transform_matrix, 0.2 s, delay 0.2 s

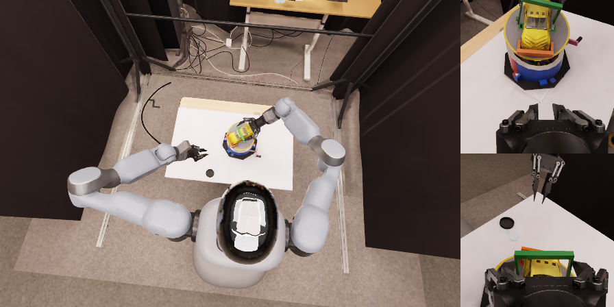R 521 21 199, -26 69 -67, 79 55 26, 88. L 398 203 161, 34 -54 -77, -85 -53 0, 23. Camera -1 42 1400, 31 2 -95, 10 -99 1
right matrix: -0.553 0.791 -0.263 0.521 0.464 0.554 0.692 0.021 0.692 0.261 -0.673 0.199; gripper: 0.088
left matrix: 0.410 -0.846 0.341 0.398 -0.649 -0.533 -0.542 0.203 0.640 0.001 -0.768 0.161; gripper: 0.023

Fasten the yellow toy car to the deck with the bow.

right matrix: -0.551 0.792 -0.262 0.521 0.473 0.555 0.684 0.015 0.688 0.253 -0.680 0.193; gripper: 0.072
left gripper: 0.024
